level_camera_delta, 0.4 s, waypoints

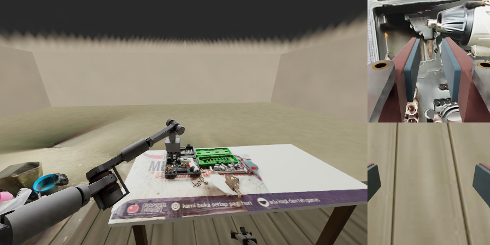R 385 1049 608, -1 69 73, 100 0 2, 78. L -64 502 703, 1 94 34, 100 0 -3, 20. Base. Camera 560, 0 32 95, 100 1 0

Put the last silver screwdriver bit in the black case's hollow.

R500499501501500500500 L500446500501500500558 B500500500
